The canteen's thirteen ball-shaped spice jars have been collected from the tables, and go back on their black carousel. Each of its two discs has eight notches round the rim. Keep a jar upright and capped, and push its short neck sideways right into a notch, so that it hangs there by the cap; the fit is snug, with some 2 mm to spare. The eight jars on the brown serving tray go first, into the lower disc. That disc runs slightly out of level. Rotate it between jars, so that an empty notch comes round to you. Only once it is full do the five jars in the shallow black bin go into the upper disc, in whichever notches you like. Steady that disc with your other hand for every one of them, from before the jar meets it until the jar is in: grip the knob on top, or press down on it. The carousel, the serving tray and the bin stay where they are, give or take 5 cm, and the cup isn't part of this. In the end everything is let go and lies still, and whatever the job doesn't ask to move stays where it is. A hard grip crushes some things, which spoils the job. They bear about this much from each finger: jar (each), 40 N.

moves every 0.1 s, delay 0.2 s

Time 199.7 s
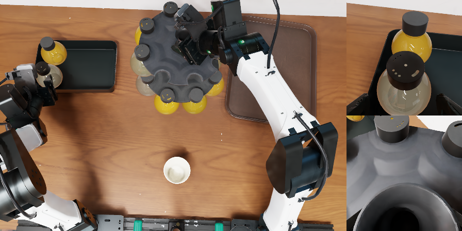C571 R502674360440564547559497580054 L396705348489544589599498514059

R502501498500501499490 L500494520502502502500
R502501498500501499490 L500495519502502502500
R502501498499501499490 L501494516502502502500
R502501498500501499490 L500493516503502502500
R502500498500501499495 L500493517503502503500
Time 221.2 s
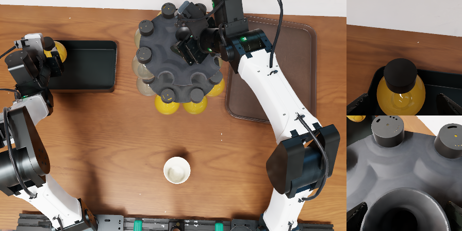C571 R503673359440566546560498580069 L399700369486541590599501515059

R502501499502500500490 L498507513499499499500
R503501497500500500490 L498507515
R503501497500500499490 L500505511
R503500497500500499490 L501508509
R503501497500500499490 L502509508
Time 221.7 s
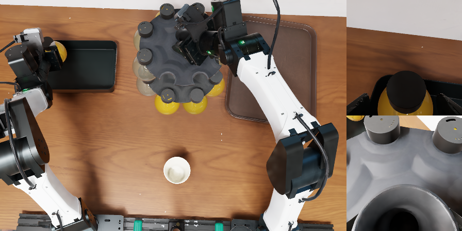C571 R502674360440564547559497580050 L396701375484540590599501517059

R503501497500500499490 L503509509
R503500498500500499490 L504508505
R503501498500500499490 L504507505
R502500498500500499495 L504507506
R502500498500500499495 L504508507
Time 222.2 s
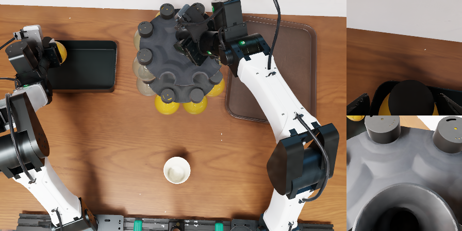C571 R503674360440564547559497580039 L395703378484540590598501518059

R502500498500500499495 L504509506
R502500498500500499505 L504508503
R502500499 L505506501
R502499499 L506504501
R502499499 L506504501
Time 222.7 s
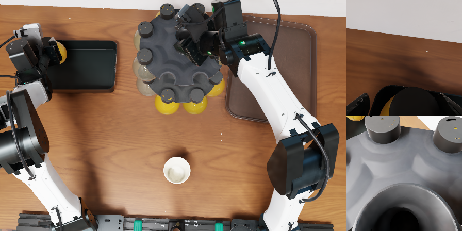C571 R503674360440564547559497580038 L394704380483540590598501518059

R502499499 L505504500
R502499499 L506505500
R502499499 L505504500
L505503500
L503502500
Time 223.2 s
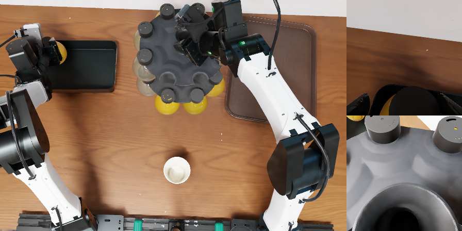C571 R503674360440564547559497580038 L394705380484541590598500518059

L502502500
hold
hold
hold
hold
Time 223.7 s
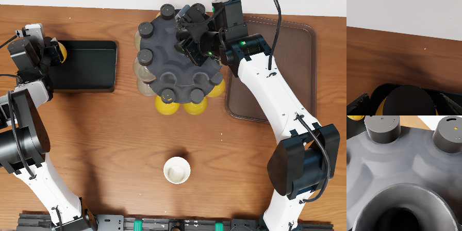C571 R503674359440565547559497580038 L395705380484542590599500517059

hold
R500500501 L500500500500499500495
L500500500500499500495
L500500499500499500490
L500500499500500500490
L499500499500500500490
L500500499500500500490
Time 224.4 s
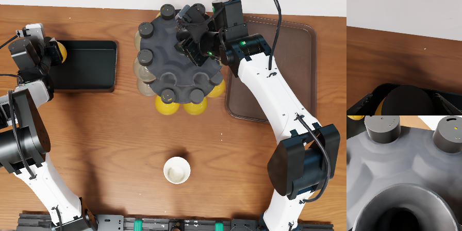C571 R503674359440565547559497580039 L395705380484542589598500518049

L500500499500500500490
L500500499500500500490
L500500499500500500495
L500501499500500500495
L500492499500501500495
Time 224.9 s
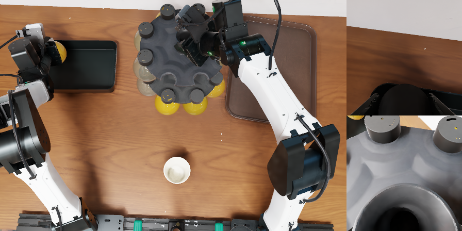C571 R503674359440565547559497580039 L395705380484542589598500518040

L500482500500503500505
L500467500500505500500
L502453501502507501500
L501442503505508502500
L501430502508509503500
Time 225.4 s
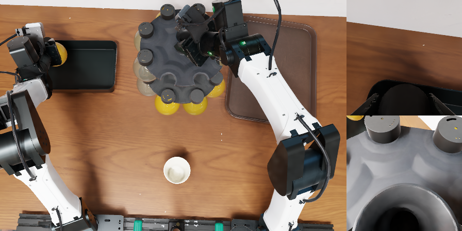C571 R503674359440565547559497580039 L396705379486547587599499516040

L503423500509510504500
L506421497510511504500
L514429489509511504500
L520439480509511504500
L525448474508512504500
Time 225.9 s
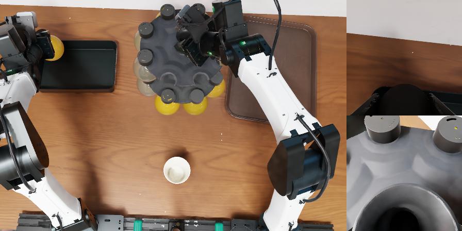C571 R503674359440565547559497580039 L398690377494548588600497508040

L529464468505511503500
L531477466503511502500
L533482464503511502500
L524484475503509502500
L526483476503508502500
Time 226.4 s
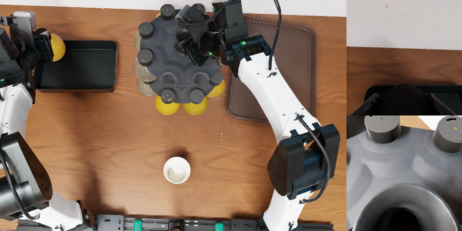C571 R503674359440565547559497580039 L406677367502543590600498498040

L530485474503509502500
L537485468503510502500
L528484478504509502500
L530485479504509502500
L535490478503509502500
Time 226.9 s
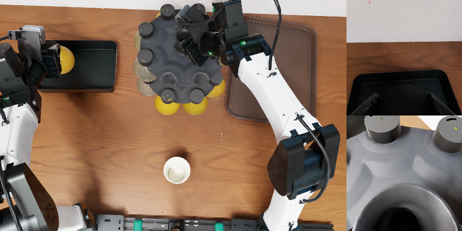C571 R503674359440565547559497580039 L415674356509542590600498491040

L542490473502510501500
L531488481503508502500
L530489483503507502500
L535493482503508501500
L542495479502508501500
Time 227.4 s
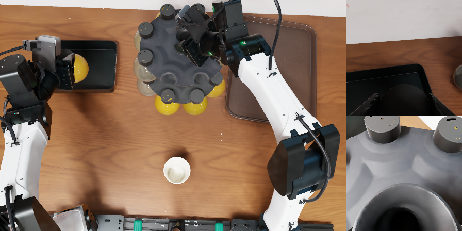C571 R503674359440565547559497581039 L427672348516541590599498483040

L528493484502505501500
L526493485502504501500
L530496484502504500500
L538497480501505500500
L526495485501503500500
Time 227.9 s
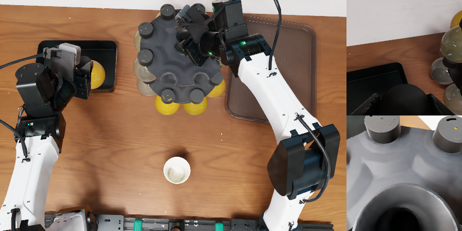C571 R503674359440565547559497581039 L440671342525540588596500473040

L524495486502502500500
L528496485501503500500
L536497481501505499500
L523495487
L522497486501501499500
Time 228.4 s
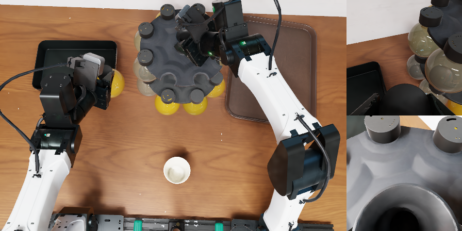C571 R503674359440565547559497581039 L455671336532540586594500465040

L527498485501502500500
L536497481501504500500
L522497487
L521498489501501500500
L527499489501502500500
